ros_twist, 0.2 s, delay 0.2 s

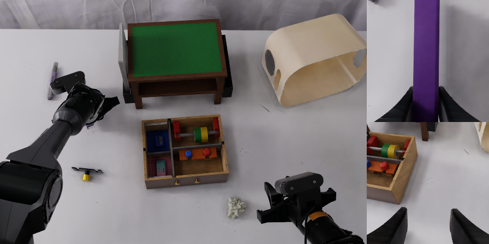R 258 -191 147, 74 30 -60, 32 -95 -8, 43. L 469 266 47, 31 22 -92, 44 -89 -7, 20. Camera -9 8 972, 45 1 -89, 2 -100 0

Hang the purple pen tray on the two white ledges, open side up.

right_twist: {linear: {x: -0.007, y: 0.108, z: 0.013}, angular: {x: 0.24, y: -0.19, z: 0.07}}
right_gripper: {position: 0.029}
left_twist: {linear: {x: -0.081, y: -0.010, z: 0.039}, angular: {x: -0.25, y: 0.04, z: 0.30}}
left_gripper: {position: 0.000}
